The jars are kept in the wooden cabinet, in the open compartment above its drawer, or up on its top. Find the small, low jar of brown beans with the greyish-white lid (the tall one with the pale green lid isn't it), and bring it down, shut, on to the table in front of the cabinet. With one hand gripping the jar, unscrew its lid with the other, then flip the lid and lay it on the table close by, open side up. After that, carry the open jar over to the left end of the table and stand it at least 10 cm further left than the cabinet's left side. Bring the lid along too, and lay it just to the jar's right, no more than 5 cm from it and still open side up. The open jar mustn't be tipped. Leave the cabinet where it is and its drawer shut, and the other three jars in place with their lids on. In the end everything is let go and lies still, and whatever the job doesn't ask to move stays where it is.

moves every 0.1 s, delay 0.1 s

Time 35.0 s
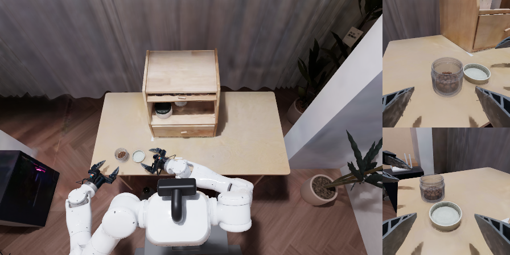C562 R436820370415535539542500591085e561783312 L389818359537539584591500459086e398761240

hold
hold
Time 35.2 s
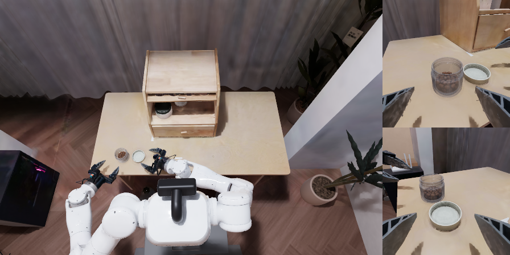C562 R436820370415535539542500591085e561783312 L389818359537539584591500459086e398761240

hold
hold
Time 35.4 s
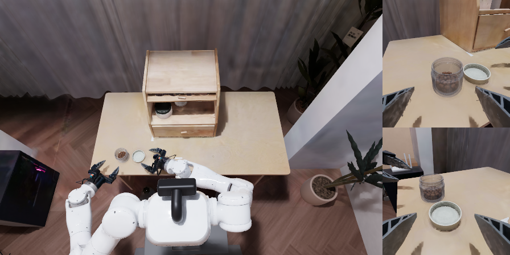C562 R436820371415536539542500591085e561783312 L389818359537539584591500459086e398761240

hold
hold
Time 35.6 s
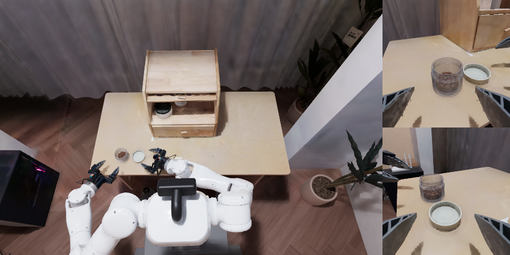C562 R436820371415536539542500591085e561783312 L389818359537539584591500459086e398761240

hold
hold
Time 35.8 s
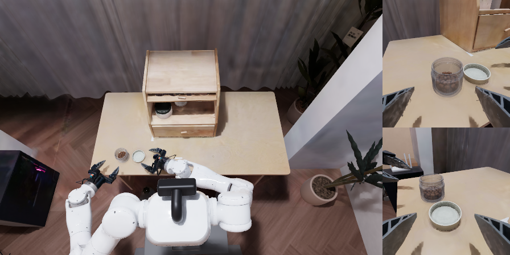C562 R436820371415536539542500591085e561783312 L389818359537539584591500459086e398761240

done
